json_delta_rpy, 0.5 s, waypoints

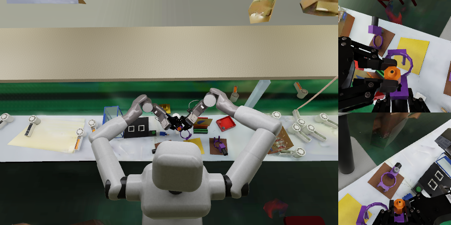R 368 -45 218, -32 61 -72, 64 70 31, 20. L 407 -43 157, -26 -70 -67, -48 69 -54, 30. Camera -139 25 1234, 52 -1 -85, -1 -100 0

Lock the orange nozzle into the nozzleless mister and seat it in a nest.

{"right": {"position": {"x": 3.6, "y": 3.9, "z": -14.4}, "rotation": {"roll": 0.0, "pitch": 0.0, "yaw": -0.2}, "grip": 0.00}, "left": {"position": {"x": 1.4, "y": 0.9, "z": 0.5}, "rotation": {"roll": 0.0, "pitch": 0.1, "yaw": 0.3}, "grip": 0.00}}
